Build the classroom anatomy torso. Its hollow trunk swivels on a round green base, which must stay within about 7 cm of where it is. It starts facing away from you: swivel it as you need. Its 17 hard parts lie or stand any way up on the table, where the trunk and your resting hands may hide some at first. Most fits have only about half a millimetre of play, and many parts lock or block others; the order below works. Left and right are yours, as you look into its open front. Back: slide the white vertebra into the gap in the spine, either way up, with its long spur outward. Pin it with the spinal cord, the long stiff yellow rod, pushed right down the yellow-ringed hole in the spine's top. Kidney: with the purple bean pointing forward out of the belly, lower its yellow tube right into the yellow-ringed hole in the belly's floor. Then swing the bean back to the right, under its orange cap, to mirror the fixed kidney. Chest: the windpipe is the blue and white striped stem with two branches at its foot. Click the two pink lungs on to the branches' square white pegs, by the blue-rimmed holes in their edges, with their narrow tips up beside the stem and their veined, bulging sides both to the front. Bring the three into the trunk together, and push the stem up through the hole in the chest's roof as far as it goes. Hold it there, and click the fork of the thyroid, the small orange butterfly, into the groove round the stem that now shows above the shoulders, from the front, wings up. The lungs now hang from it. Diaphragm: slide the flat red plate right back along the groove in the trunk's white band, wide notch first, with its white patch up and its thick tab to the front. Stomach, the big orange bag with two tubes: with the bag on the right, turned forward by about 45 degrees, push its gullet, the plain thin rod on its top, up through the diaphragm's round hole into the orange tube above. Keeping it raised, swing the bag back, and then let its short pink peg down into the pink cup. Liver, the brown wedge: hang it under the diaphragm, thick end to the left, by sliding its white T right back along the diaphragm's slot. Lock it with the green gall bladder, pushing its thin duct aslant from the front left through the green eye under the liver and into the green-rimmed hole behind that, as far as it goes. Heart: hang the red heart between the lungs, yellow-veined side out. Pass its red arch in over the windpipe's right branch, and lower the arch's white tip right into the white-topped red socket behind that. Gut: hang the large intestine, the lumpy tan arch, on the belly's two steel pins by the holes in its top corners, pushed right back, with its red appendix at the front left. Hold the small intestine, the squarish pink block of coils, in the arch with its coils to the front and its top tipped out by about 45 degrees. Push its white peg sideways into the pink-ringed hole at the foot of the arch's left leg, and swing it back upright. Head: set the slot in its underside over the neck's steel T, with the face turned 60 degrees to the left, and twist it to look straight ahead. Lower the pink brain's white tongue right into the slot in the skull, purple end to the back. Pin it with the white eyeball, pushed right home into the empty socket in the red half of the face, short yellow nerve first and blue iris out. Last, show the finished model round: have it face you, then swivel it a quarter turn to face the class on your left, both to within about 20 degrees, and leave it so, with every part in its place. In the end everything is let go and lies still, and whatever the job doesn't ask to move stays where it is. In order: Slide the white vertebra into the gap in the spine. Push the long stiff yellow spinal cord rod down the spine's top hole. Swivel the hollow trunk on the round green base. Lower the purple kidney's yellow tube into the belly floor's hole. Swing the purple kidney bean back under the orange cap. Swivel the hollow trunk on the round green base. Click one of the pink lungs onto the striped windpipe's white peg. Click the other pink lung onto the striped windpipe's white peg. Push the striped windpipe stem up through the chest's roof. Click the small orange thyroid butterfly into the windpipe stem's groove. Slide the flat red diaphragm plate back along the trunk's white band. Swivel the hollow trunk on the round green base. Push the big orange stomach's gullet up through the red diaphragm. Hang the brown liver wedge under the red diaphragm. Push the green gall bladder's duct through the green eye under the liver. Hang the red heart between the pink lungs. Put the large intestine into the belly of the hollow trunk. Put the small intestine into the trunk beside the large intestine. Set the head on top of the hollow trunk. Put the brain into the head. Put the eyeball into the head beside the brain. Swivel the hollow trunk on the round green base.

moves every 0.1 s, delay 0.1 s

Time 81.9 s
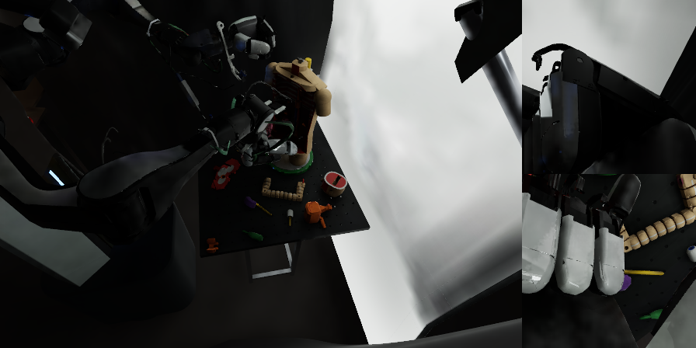C549 R512632384570565472555425464051 L505582437558455432573492568005

R499505503500504506500
R498504504500503506500
R496505505501504508500
R496506505501505509500
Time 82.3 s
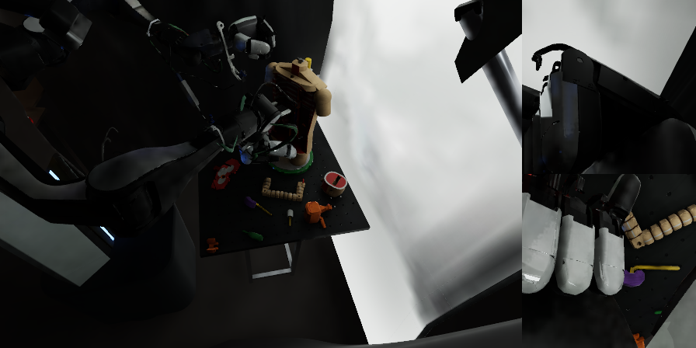C549 R511635384561572468560431460051 L505582437558455432573492568005

R497505504501504507500
R499503503500502503500
R499501502
R499500502
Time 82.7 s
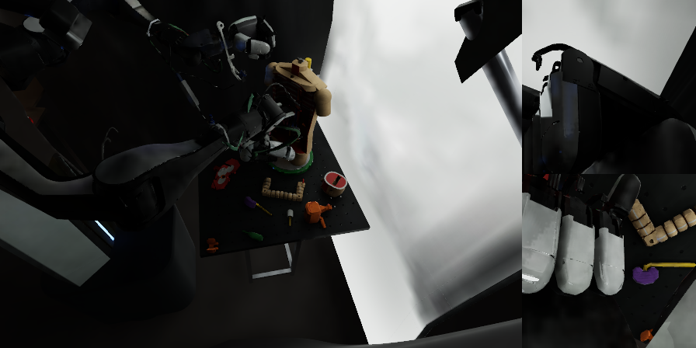C549 R510636384554577466563436456051 L505582437558455432573492568005

R499500502
R500500502
R500500502
R499500502
hold
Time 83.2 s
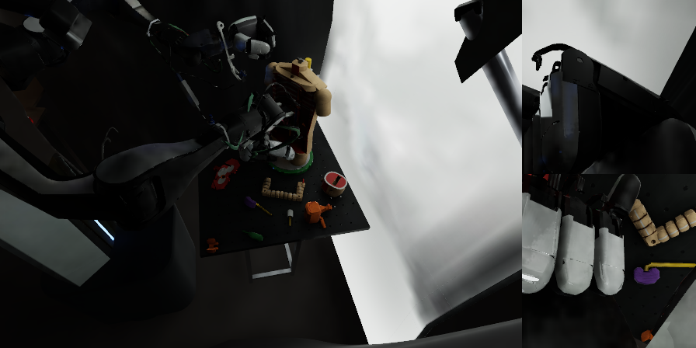C549 R510636385554577466564436456051 L505582437558455432573492568005

hold
hold
R503494487498501501500 L499491490500505498540
R506488473496503502500 L498482481500510496540
R508485467495504502500 L497477477500511495534
